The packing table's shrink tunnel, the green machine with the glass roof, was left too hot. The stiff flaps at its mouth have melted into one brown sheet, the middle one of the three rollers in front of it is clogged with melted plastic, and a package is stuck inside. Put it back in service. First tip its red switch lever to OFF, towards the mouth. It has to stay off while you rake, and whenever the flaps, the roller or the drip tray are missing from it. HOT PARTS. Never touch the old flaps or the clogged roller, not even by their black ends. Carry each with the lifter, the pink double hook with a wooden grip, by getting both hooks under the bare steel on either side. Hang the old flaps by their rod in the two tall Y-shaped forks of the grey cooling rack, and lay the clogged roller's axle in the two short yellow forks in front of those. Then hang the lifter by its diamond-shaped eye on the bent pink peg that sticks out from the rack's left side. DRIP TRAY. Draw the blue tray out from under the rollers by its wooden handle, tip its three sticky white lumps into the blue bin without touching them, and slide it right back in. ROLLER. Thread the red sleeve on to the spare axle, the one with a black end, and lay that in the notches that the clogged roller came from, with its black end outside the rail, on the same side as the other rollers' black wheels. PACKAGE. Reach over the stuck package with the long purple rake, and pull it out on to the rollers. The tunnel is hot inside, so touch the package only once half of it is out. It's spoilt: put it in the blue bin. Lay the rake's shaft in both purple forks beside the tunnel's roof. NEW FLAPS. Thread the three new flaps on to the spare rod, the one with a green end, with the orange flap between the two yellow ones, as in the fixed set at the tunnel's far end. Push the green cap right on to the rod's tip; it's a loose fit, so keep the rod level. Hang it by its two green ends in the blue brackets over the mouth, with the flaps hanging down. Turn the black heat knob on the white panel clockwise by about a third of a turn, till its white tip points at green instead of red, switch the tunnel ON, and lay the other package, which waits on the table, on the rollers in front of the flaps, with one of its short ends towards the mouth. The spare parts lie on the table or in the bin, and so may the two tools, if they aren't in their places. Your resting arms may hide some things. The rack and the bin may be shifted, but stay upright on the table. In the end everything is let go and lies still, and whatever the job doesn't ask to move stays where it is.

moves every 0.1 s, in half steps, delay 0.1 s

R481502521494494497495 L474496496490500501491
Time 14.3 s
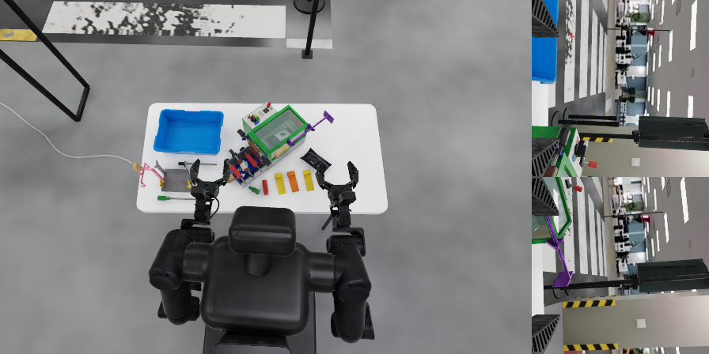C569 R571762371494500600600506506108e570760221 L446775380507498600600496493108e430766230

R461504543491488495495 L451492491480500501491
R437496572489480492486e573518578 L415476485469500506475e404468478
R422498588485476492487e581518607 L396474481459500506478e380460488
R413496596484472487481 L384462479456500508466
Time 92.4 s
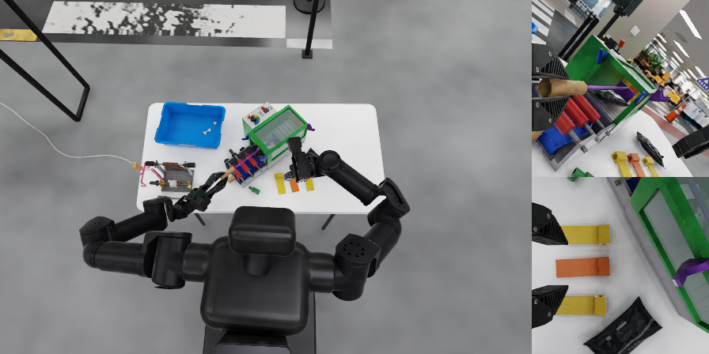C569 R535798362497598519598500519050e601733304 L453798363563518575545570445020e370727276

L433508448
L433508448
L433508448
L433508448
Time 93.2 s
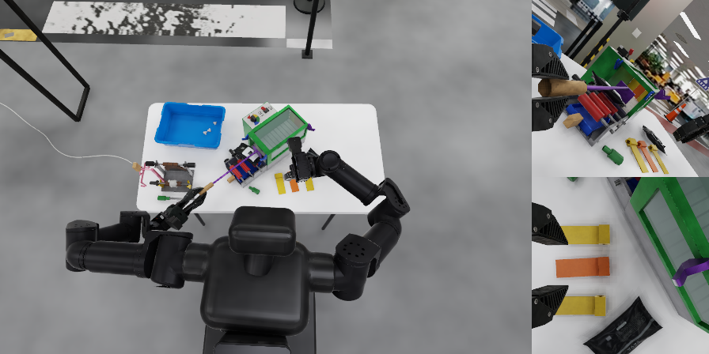C569 R535798362497598519598500519050e601733304 L433798347563518575545570445020e366716274

L480504485
L485504490
L491504495
L492504497
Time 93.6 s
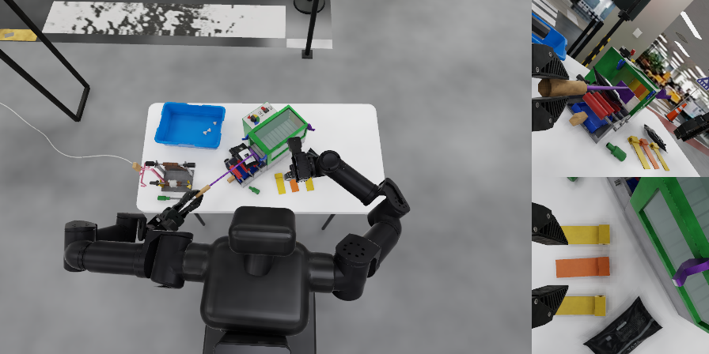C569 R535798362497598519598500519050e601733304 L430799345563518575545570445020e366715273

L494502497
L496502497
hold
hold
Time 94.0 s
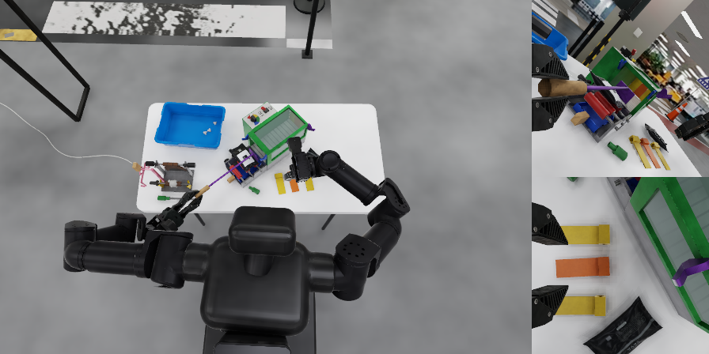C569 R535798362497598519598500519050e601733304 L429799344563519575545570445020e366715273

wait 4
L496504514
L492508527
L481506530
L476502525
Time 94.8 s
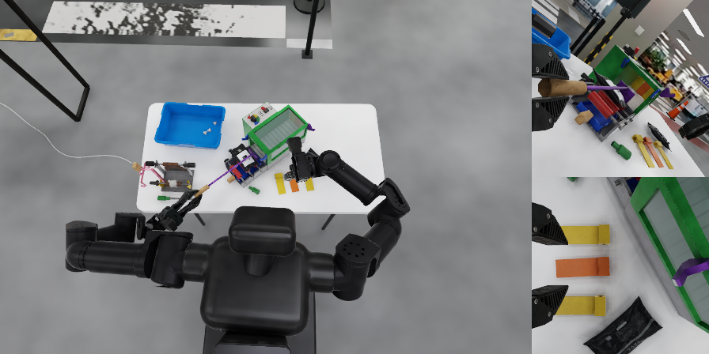C569 R535798362497598519598500519050e601733304 L427800347563519575545570444020e366717273

L473502506
L475498492
L474500482
L473502478
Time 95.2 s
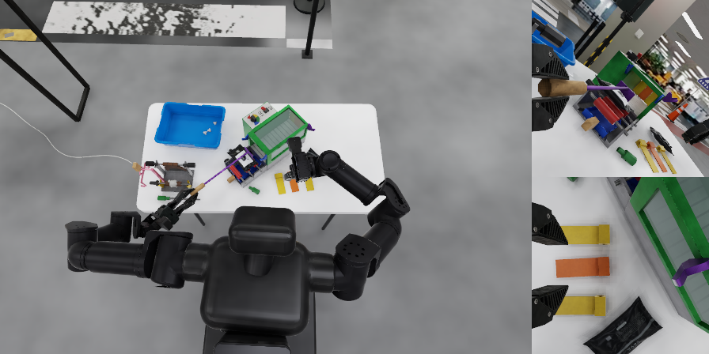C569 R535798362497598519598500519050e601733304 L422800347563518575545570445020e366718273

L477502480
L480502485
L485502490
L489502492
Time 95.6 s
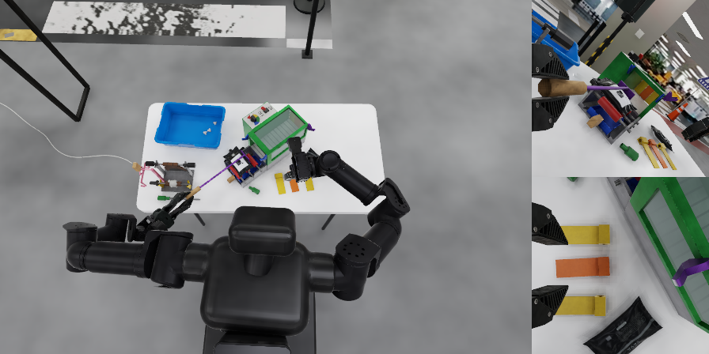C569 R535798362497598519598500519050e601733304 L418801343563519575545570445020e366717273

L495500495
hold
hold
hold
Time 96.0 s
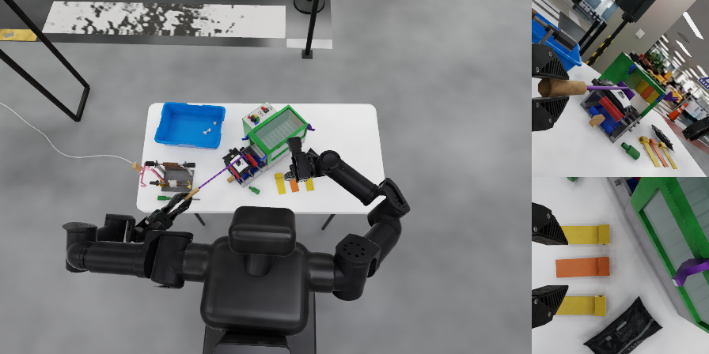C569 R535798362497598519598500519050e601733304 L418801343563519575545570445020e366716273

hold
L507476505
L513454508
L519424507
L524408502
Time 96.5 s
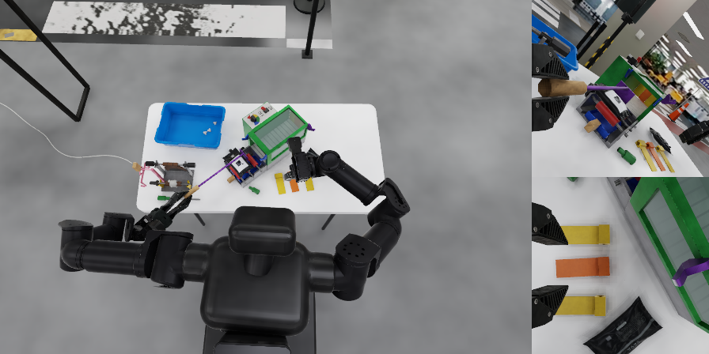C569 R535798362497598519598500519050e601733304 L419792344563519576545571445020e365707274

L526400500
L527402498
L540416506
L552432516
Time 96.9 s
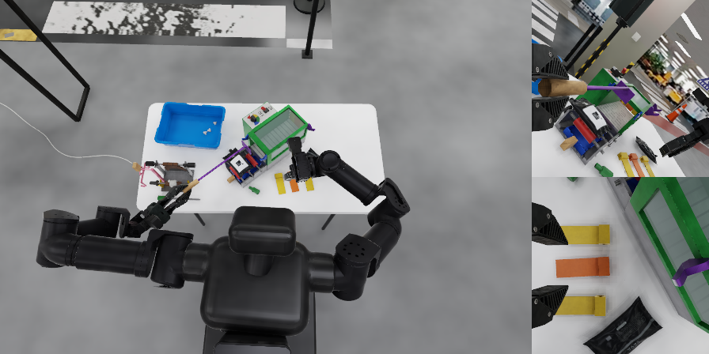C569 R535798362497598519598500519050e601733304 L424774344562520576545570445020e365691275

L581460528
L599480541
L617486545
L622486550
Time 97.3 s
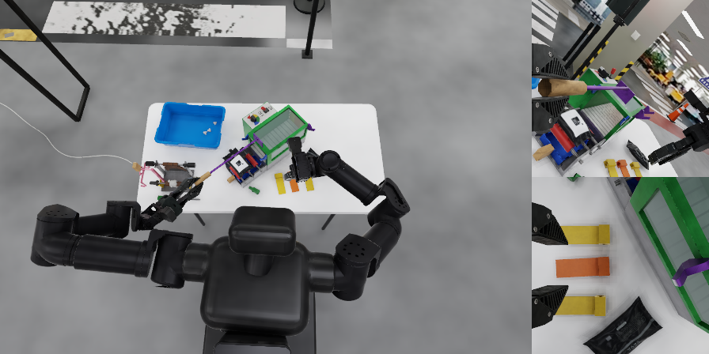C569 R535798362497598519598500519050e601733304 L438770350562521576544570444020e365688276

L626486553
L626486553
L624484553
L624482553
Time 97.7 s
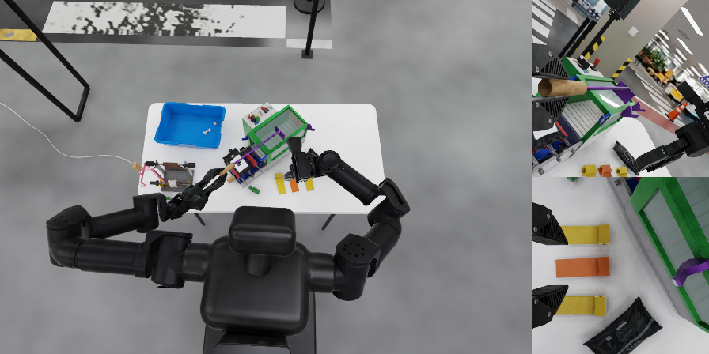C569 R535798362497598519598500519050e601733304 L462771360562521575544570444020e365704277

L623482555
L621480554
L619482556e578654520
L621484554e595642530
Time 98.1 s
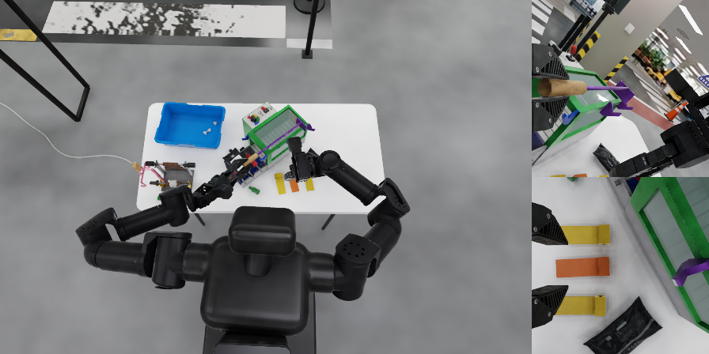C569 R535798362497598519598500519050e601733304 L490770372563520575543571444020e376734281

L613488555
L610490553
L587506541
L566524534
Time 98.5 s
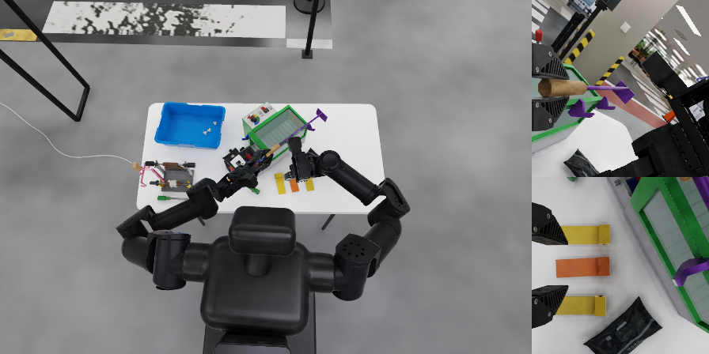C569 R535798362497598519598500519050e601733304 L511769381563519575545570445020e393754289

L540546528
L529548520
L512530512
L505508505
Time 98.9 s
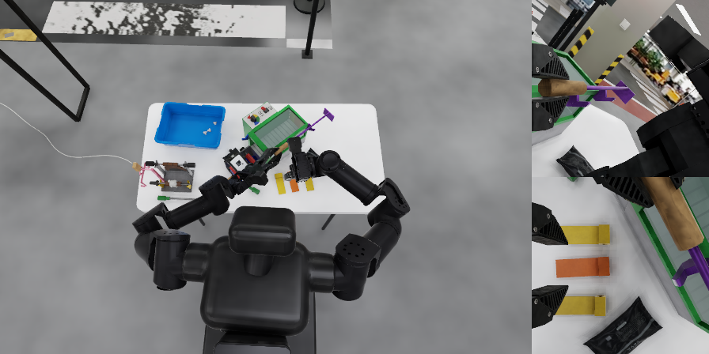C569 R535798362497598519598500519050e601733304 L516778385563520575545570444020e401758292

L504494503
L504494503
L502496500
hold
